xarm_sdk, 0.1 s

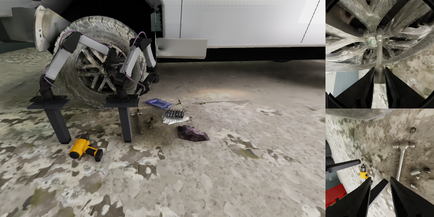R 267 -297 257, -5 63 -77, 21 -75 -63, 39. L 356 -49 430, 73 51 -46, -18 -51 -84, 21. Camera -878 -454 789, 86 -4 -51, -4 -100 0
right.set_servo_cartesian([267.1, -297.0, 257.1, -140.7, -5.2, 11.2])
right.set_gripper_position(370)
left.set_servo_cartesian([356.1, -48.8, 430.4, -118.7, -16.3, -46.1])
left.set_gripper_position(203)

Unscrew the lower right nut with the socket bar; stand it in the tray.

right.set_servo_cartesian([267.3, -297.1, 257.3, -140.7, -5.2, 11.2])
right.set_gripper_position(383)
left.set_servo_cartesian([358.5, -54.0, 429.4, -118.9, -17.2, -46.6])
left.set_gripper_position(0)
